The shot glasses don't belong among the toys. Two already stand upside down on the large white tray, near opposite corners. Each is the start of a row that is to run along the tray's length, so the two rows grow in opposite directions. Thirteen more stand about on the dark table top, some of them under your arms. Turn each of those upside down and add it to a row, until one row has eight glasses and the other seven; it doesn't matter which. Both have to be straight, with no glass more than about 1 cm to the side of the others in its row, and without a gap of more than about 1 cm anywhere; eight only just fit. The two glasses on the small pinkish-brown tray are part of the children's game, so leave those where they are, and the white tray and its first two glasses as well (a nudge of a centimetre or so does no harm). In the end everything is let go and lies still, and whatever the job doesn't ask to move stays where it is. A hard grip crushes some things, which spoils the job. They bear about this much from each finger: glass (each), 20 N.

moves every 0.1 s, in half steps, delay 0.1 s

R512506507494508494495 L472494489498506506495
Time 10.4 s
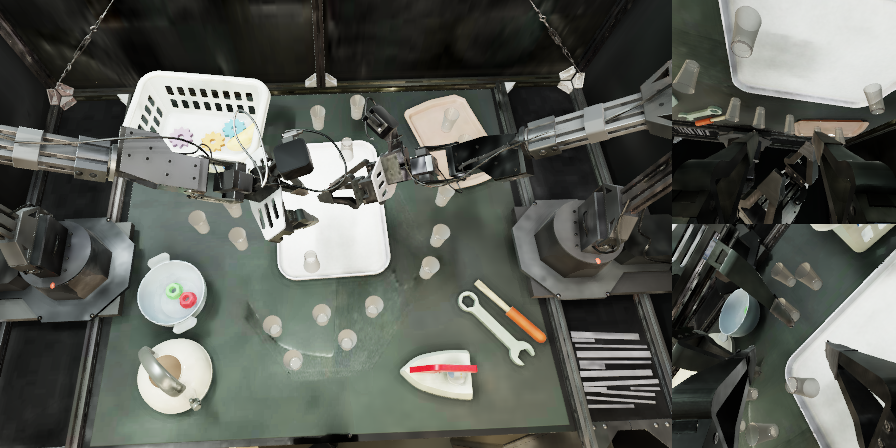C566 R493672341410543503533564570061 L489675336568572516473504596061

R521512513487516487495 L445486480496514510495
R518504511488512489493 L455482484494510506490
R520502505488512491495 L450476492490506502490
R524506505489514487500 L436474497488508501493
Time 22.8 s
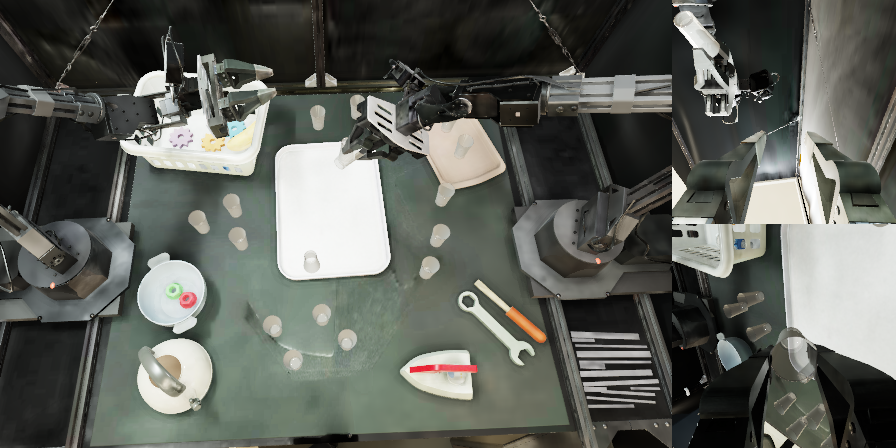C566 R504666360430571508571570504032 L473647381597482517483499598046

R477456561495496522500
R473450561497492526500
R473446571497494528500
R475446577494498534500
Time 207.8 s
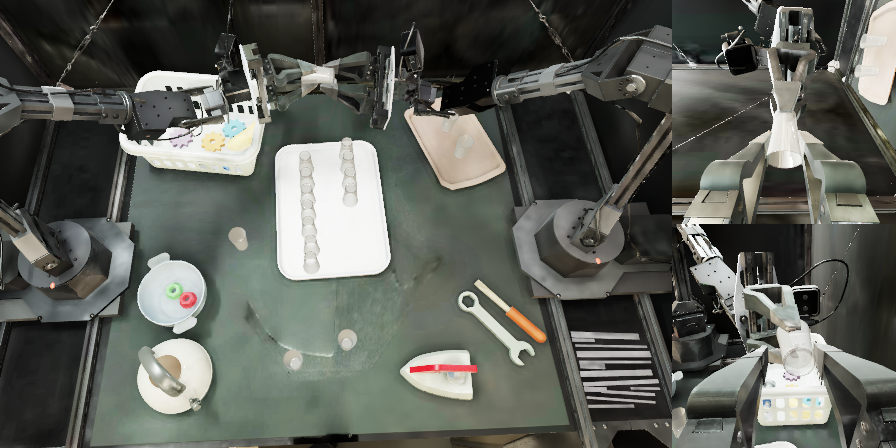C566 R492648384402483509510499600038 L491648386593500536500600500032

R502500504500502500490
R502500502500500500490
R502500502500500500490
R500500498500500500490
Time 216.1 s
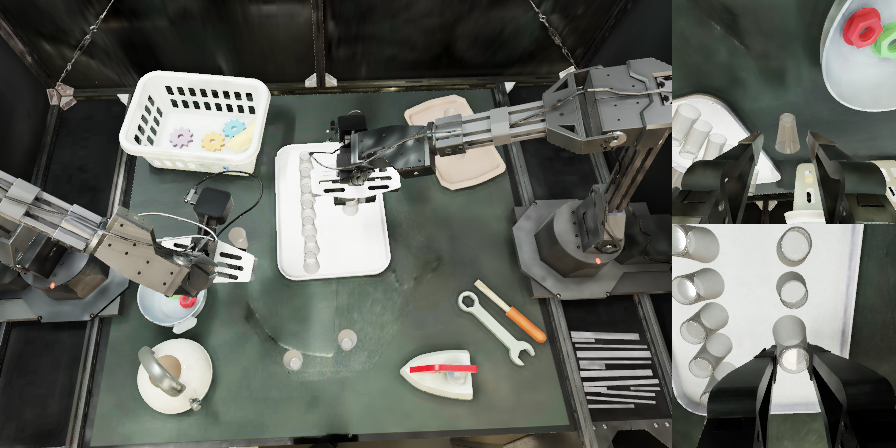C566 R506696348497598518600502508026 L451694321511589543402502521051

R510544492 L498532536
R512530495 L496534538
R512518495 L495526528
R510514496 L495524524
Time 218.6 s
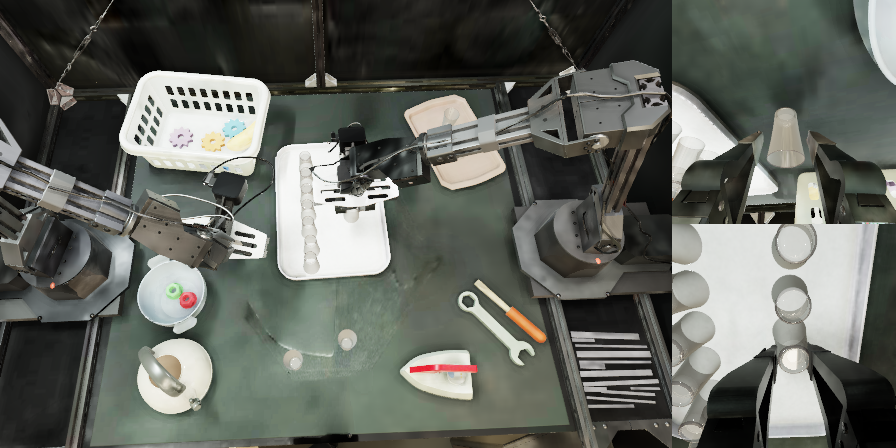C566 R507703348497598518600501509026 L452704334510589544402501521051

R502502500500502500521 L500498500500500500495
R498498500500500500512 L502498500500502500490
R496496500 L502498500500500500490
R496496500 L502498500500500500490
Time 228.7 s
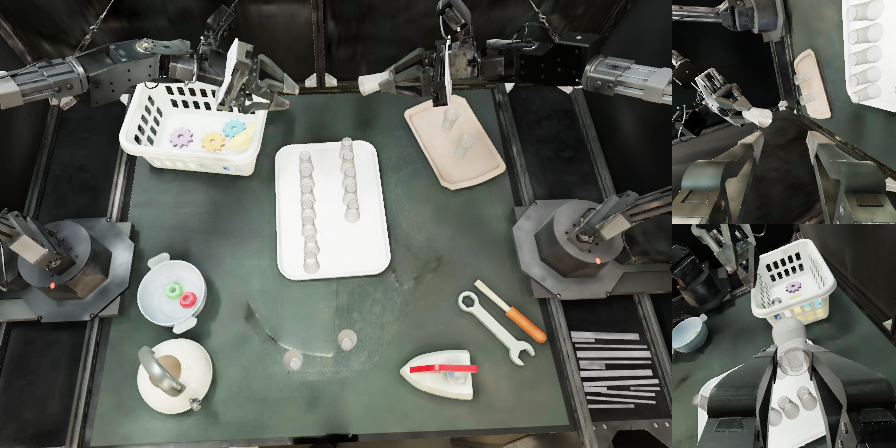C566 R519649382407536512524530592026 L481650372590543506457588520051

R532506505497514476500 L493492432519512523500
R520510497497516478500 L497490436519504519500
R515514487495520478500 L497494434517498521500
R509512486497518482500 L499494440515498517500
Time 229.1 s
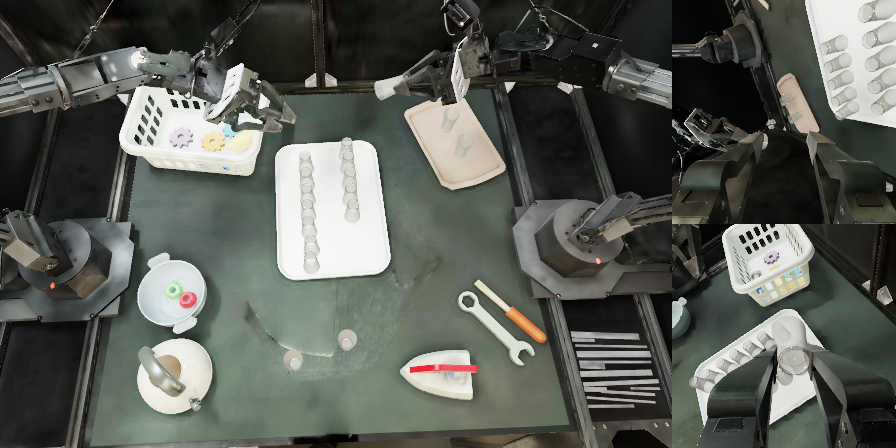C566 R524651381416550520539532587026 L479650359582556506444578528051

R507518484497518482500 L501498438515498515500
R507526482495522480500 L503502440515494515500
R501530476497522480500 L507506432515494517500
R499530474499518480500 L509506428517496517500
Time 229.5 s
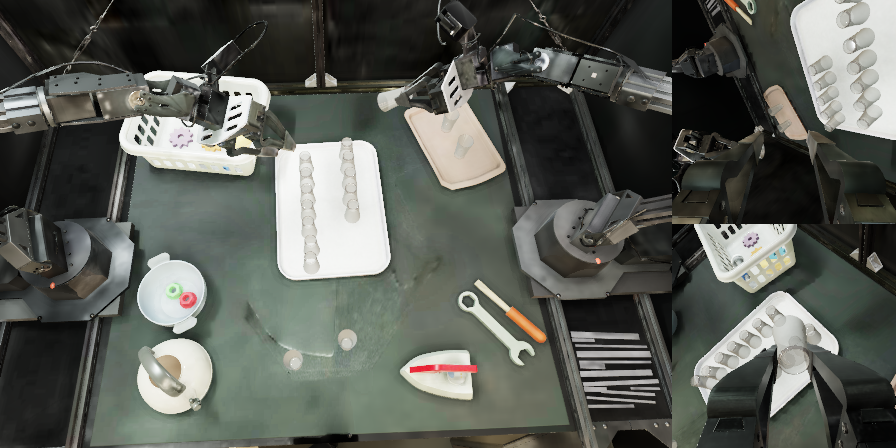C566 R525654376425560527553533578026 L479652346574566512434569530051

R497530476501516482500 L511506430517494517500
R497528478501516484500 L513508429517492515500
R497522484501510488500 L515510443515494513500
R495524482501510486500 L517514443513494515500
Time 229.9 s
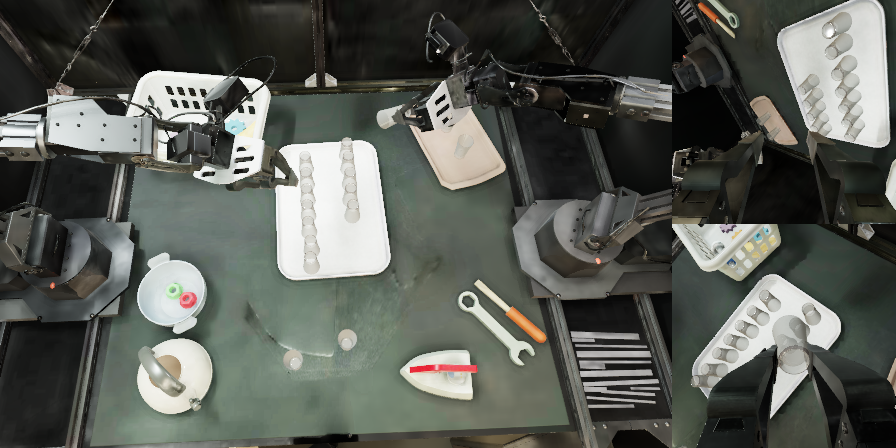C566 R525658370433567531564531571026 L480654333566573520425559531051

R491526480497514486500 L519516441511490515500
R485526471497514486500 L521522429511490517500
R479524467497516486500 L523526425511492519500
R478526465495518486500 L525528427509490518500
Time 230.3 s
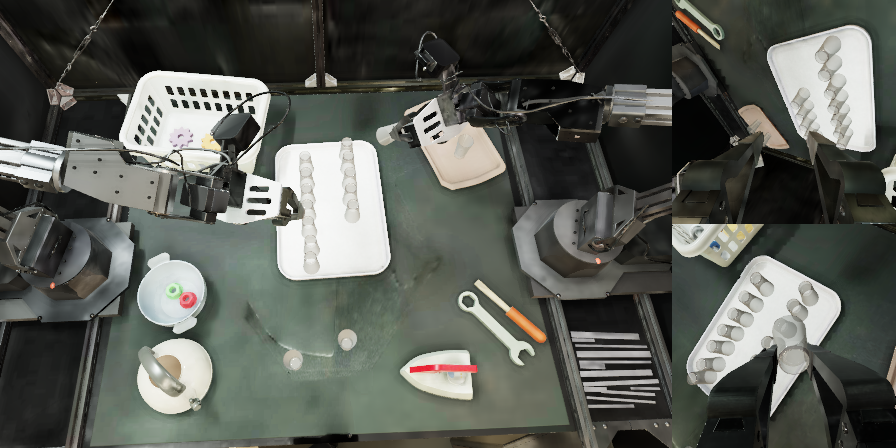C566 R524664364442574534574529561026 L482659322555578529417548529051

R476528463495520484500 L525528427507490516500
R474528461493520484500 L525528427507490516500
R472528459493520484500 L525528427507492516500
R472530459491520484500 L527528427507492518500
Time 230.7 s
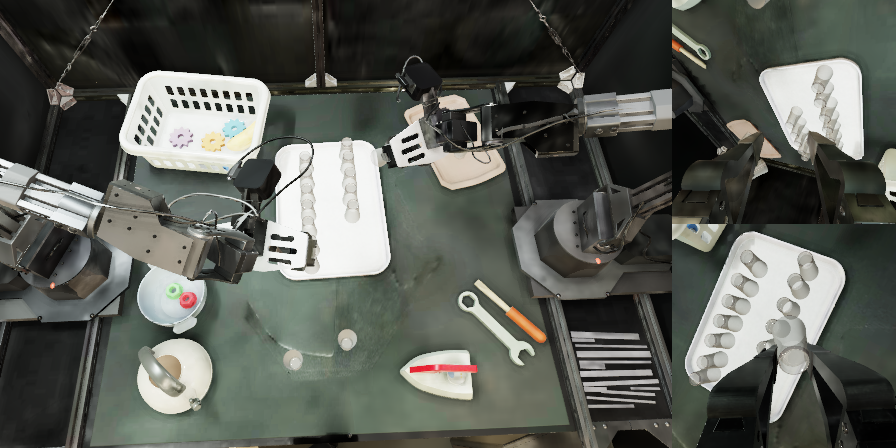C566 R520669356455582536584524549026 L486664309543583535410536526051

R470530461491520486500 L529528429505492518500
R470530461489520485500 L529534429505492520500
R470532461489520485500 L529534429505492520500
R470534461487520483500 L529534431505494520500
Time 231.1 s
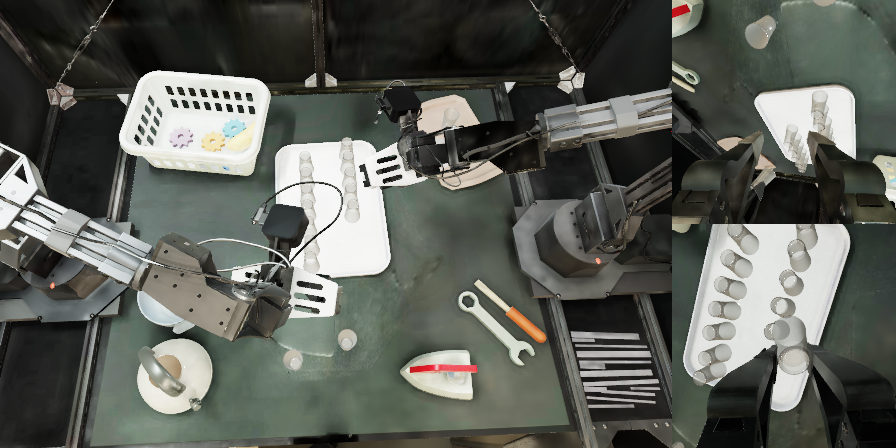C566 R516675349468588535592519535026 L491671296530587540405522523051

R470534463487518483500 L531536431503496522500
R470534465485520485500 L531536435505496522500
R473534471485520485500 L531540439503496520500
R475534475485518485500 L529542443503498514500
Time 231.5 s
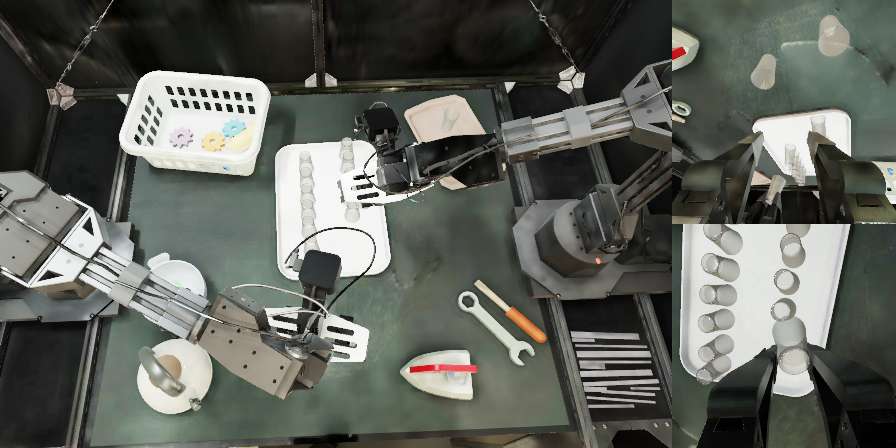C566 R512682342482594529597512523026 L496679285515589543403506522051

R479528481487516487500 L526536451502500510500
R483522487488512489500 L522524461502500506500
R486518493492510492500 L517522473
R490516500492508494500 L515520481
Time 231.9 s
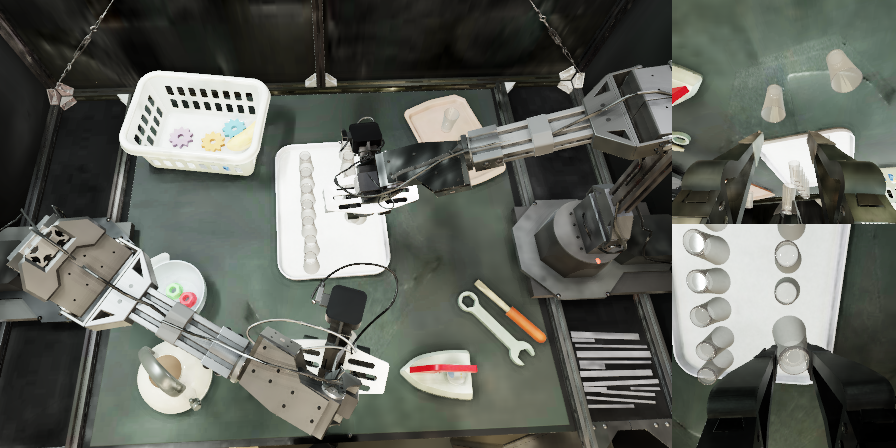C566 R510686338491597523599505515026 L499686278509589544403498522051

R492514504494508496500 L511516484
R492512506494508496500 L509512486
R492510510496508498500 L509508488
R494508510498506498500 L509504488498498494500
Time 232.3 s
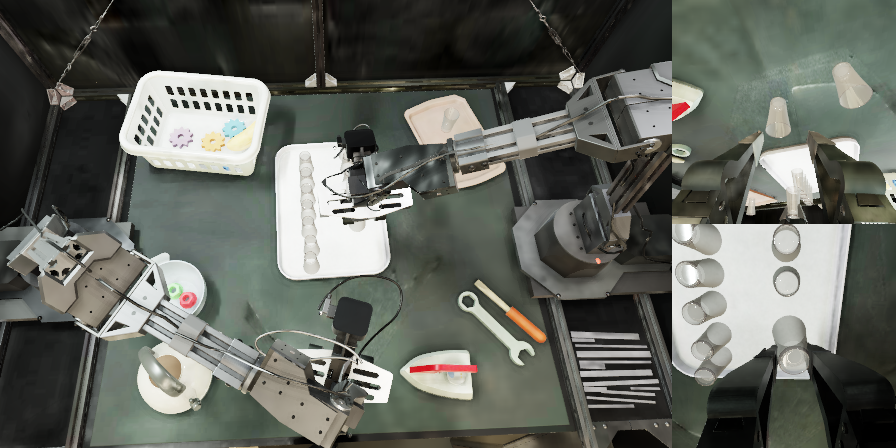C566 R509689337495598519599502512026 L500691276508589544403497523051

R492506510498506498500 L509504488498498494500
R494506510496506498500 L511504488498498494500
R494506510496506498500 L509502488498498494500
R495504512 L506498492498498494500
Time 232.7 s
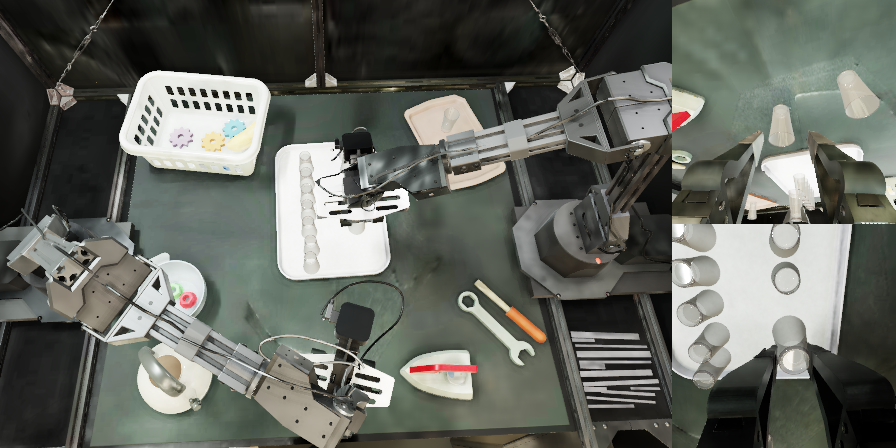C566 R509690336498598517600500510026 L501694275508589544403497523051

R493500514 L504492494498498494500
R493498512 L504490496500496494500
R493496514 L504490496500496494500
R495498514 L504490498500498494500
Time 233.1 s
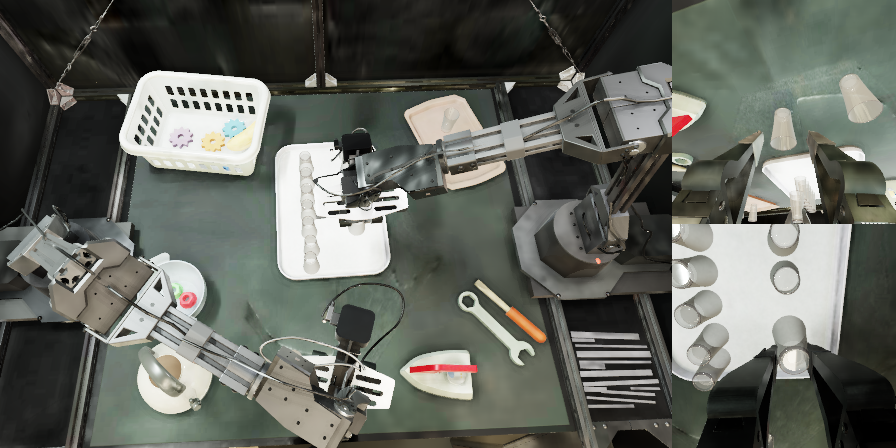C566 R509691336499599517600500509026 L501694275508590544403497523051

R495500514 L504486496500498494500
R496498510 L504488496
R496498506 L502488500
L502490500
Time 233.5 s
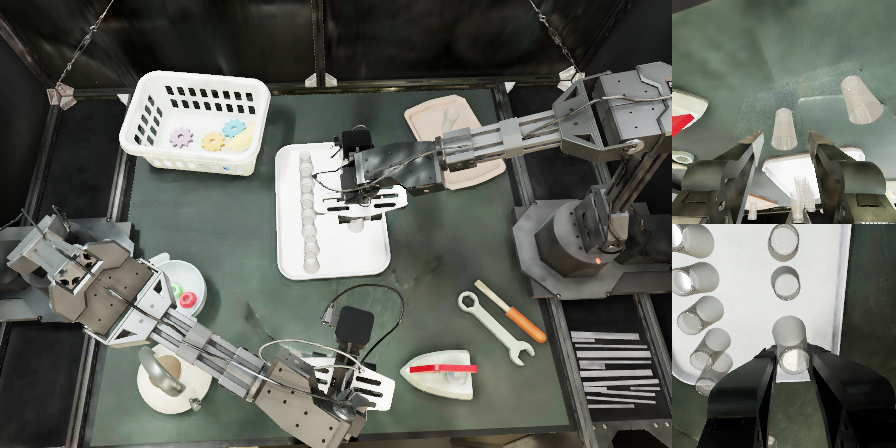C566 R508691337498599517600500508026 L502694274509589544403499522051

L502490500
L502492500
L502492500
L500494500
L500494500
L502496502
hold
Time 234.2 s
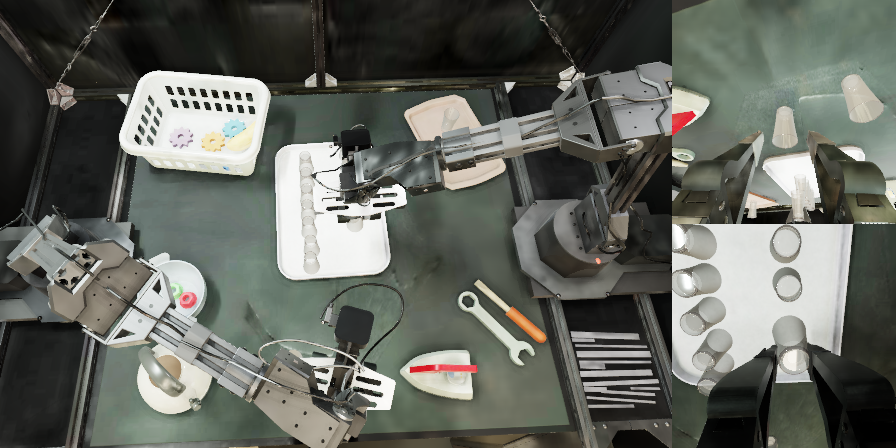C566 R508690338498598517600500508026 L502693274510589544402500522051

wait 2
R502528498 L502506508
R500556498 L503514514
R506552498 L501514514
R510546500 L501520518
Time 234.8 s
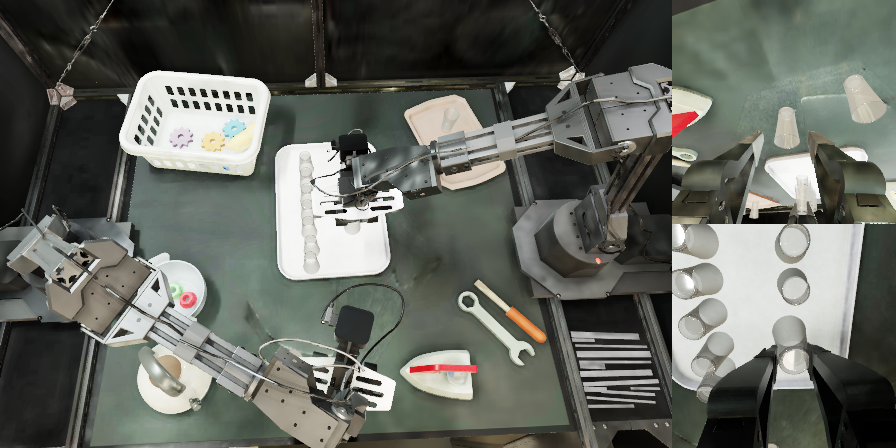C566 R507696338497598517600501509026 L502694274511589544403501523051

R510544500 L505526530
R512540501 L506534538
R512530501 L506536540
R510518500 L503526530
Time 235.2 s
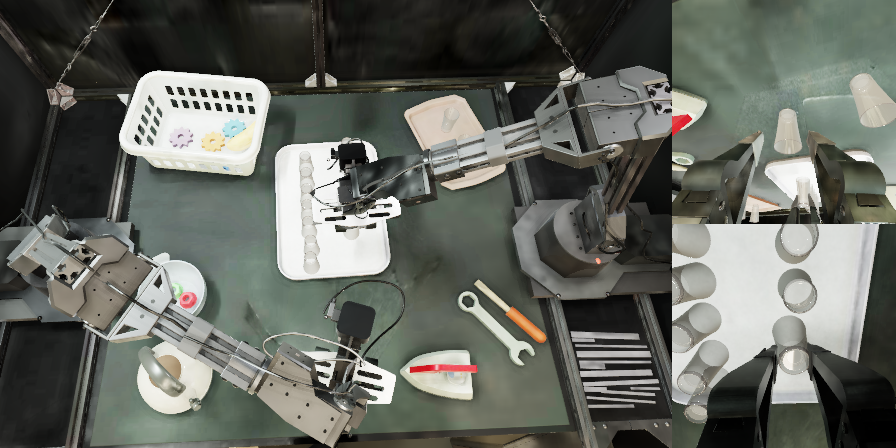C566 R507701338497598517600502510026 L503698278511589544403501523051

R510514500 L501522526
R512512503 L501522524
R512510505 L501520526
R512510503 L501520524
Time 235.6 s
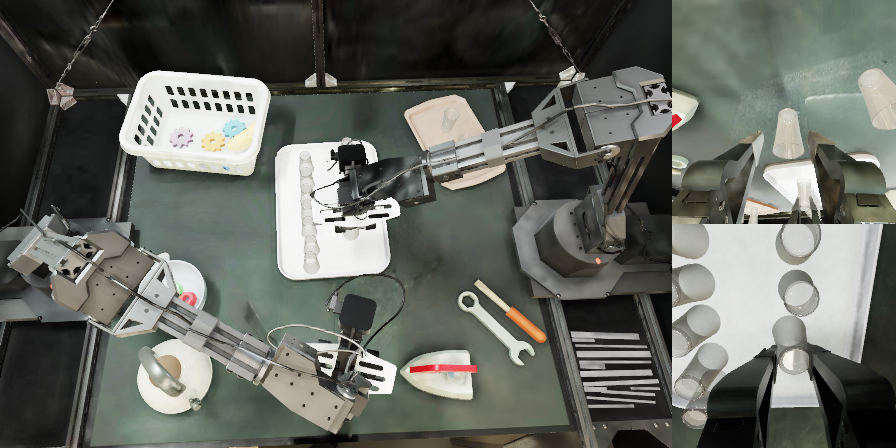C566 R507702338497598517600502509026 L504701281511589544403501523051

R512510503 L501516522
R512512503 L499520522
R512510503 L499522522
R512512503 L499518522
